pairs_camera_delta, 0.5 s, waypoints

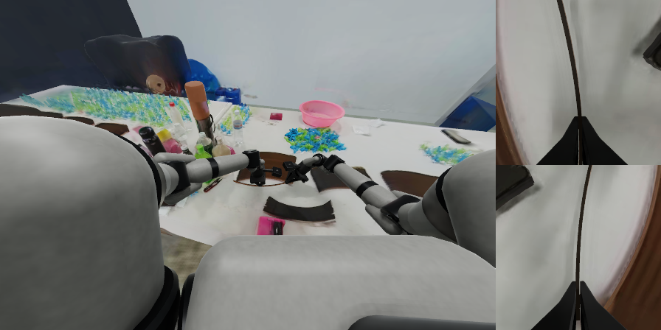R 201 87 745, -57 66 49, -24 -70 67, 3. L 61 100 737, 18 70 69, -9 72 -69, 2. Base. Camera 632, -1 -70 -72

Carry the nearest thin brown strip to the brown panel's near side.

R: position x=+2 y=+1 z=+0 rotation rx=-0.7 ry=+0.2 rz=-0.6 grip=-3 | L: position x=+4 y=+1 z=-1 rotation rx=+0.0 ry=+0.4 rz=+0.0 grip=-2 | base forward=+0 left=+0 turn_left=+0.0
